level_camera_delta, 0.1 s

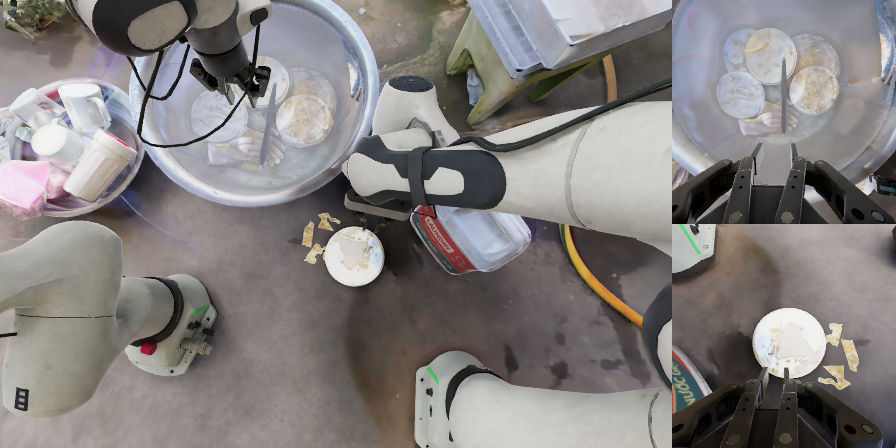R 82 781 151, -11 88 -46, -97 0 23, 24. L -184 615 371, -2 100 -4, 99 1 -12, 40. Camera 851, 0 98 19, 100 0 0

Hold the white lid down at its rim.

R500500500 L502502499500500500499
